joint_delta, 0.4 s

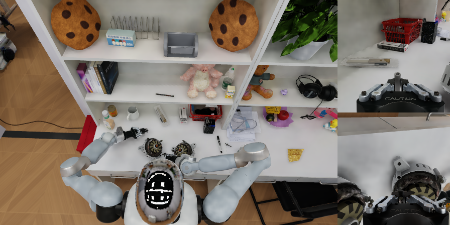R joints 13 47 -92 125 -57 -23 -36, 393 17 94, 52 49 -70, -13 86 50, 10. L joints 22 -40 44 -63 -58 -17 39, 593 166 53, 48 -81 -34, -86 -51 -1, 12. Camera -143 -26 1368, 57 2 -82, 5 -100 1

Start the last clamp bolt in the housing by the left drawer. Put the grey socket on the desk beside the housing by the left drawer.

R483507508489486506496490 L504492502512502493502488
